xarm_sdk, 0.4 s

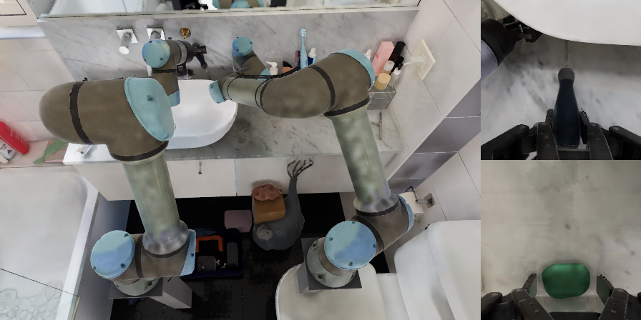R 749 -55 -10, 22 0 -97, 0 100 0, 76. L 738 116 230, 76 -28 -58, 16 96 -25, 33. Camera -199 -24 959, 52 -1 -85, -4 -100 -1
right.set_servo_cartesian([748.5, -54.8, -10.0, 179.9, 12.9, 179.8])
right.set_gripper_position(739)
left.set_servo_cartesian([738.4, 116.0, 229.6, -157.2, 50.7, -171.4])
left.set_gripper_position(325)

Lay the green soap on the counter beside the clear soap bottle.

right.set_servo_cartesian([748.1, -55.2, -16.2, 180.0, 12.7, 179.9])
right.set_gripper_position(740)
left.set_servo_cartesian([738.5, 116.2, 229.6, -157.1, 50.8, -171.4])
left.set_gripper_position(2)
